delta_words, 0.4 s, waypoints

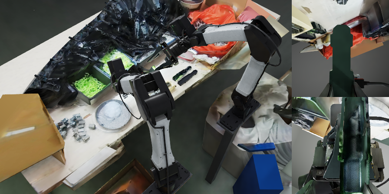R 44 914 869, -82 43 -38, 55 41 -73, 44. L 27 971 868, 61 40 68, -57 -37 73, 18. Camera 1083, 1 79 61, 100 -1 0

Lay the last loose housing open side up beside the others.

R right 3 down 15 near 5 tipnear 1 tipright 2 open 1 L close 12
